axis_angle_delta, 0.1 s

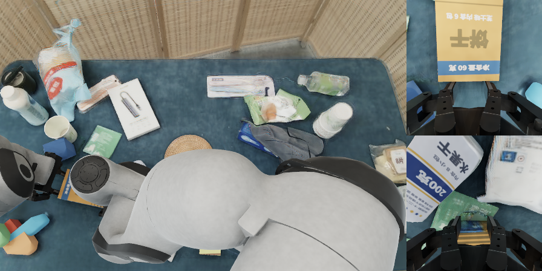R 342 180 41, 5 13 -99, -97 26 -1, 40. L 389 350 33, -6 -12 -99, -96 26 3, 40. Camera 204 -43 858, 34 -5 -94, -8 -100 2

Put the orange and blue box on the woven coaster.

right position: 0.2 0.5 -0.8; rotation: 0.14 0.98 -0.17 0.6
left position: -0.2 -0.2 -0.2; rotation: -0.39 -0.92 0.05 1.5; gripper: 4.0
